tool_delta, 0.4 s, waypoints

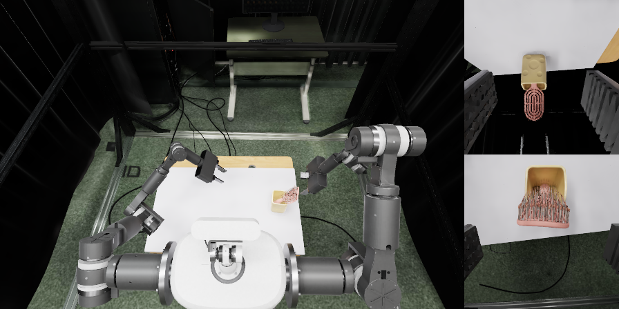R 299 1112 600, -34 94 4, 14 1 99, 80. L -84 1174 690, 68 72 -11, 18 -2 98, 56. Camera 1387, -2 82 57, 100 3 0

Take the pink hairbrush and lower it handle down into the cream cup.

done
